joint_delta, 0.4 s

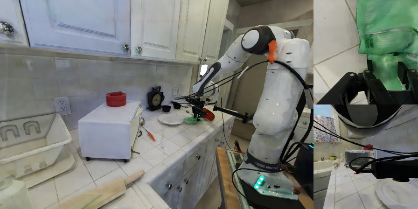R joints -36 6 -16 -139 4 146 87, 304 -393 34, 2 0 -100, 63 -78 1, 41. Camera 326 628 448, 30 -90 -30, -94 -33 6

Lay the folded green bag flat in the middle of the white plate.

R505469497507470461534460
